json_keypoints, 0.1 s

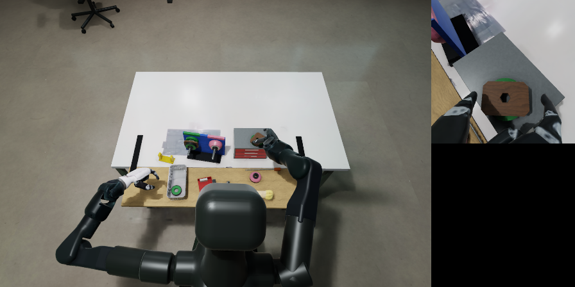R 651 -159 163, 34 52 -78, 81 -59 -4, 85, tips 8 73 177, 7 175 185, -5 90 119, -23 94 124, -42 95 121. L 368 326 175, -14 -48 -87, 97 -24 -2, 36, tips -14 107 165, -14 168 173, 1 110 113, 22 112 112, 38 116 113. Camera -89 12 1257, 53 4 -85, 4 -100 -1
{"right": {"points": [610.1, -221.6, 257.0, 608.1, -128.3, 164.9, 693.3, -190.2, 160.7], "thumb": [8.0, 73.1, 177.0], "index": [7.1, 174.9, 184.9], "middle": [-4.5, 90.0, 119.5], "ring": [-23.4, 94.1, 124.4], "little": [-42.0, 95.4, 121.2]}, "left": {"points": [384.8, 383.0, 279.2, 395.2, 318.8, 174.5, 340.5, 332.6, 175.8], "thumb": [-13.9, 107.4, 165.0], "index": [-13.8, 167.8, 173.0], "middle": [1.0, 109.8, 112.6], "ring": [21.6, 111.8, 112.4], "little": [37.8, 115.5, 112.8]}}

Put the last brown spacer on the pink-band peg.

{"right": {"points": [609.8, -221.1, 245.1, 608.1, -129.0, 152.1, 692.5, -190.8, 148.3], "thumb": [8.0, 73.4, 177.0], "index": [7.2, 174.5, 185.1], "little": [-41.9, 95.4, 121.0]}, "left": {"points": [384.8, 383.0, 279.2, 398.1, 318.1, 174.5, 337.6, 333.4, 175.9], "thumb": [-13.9, 108.2, 164.8], "little": [37.8, 115.5, 112.7]}}
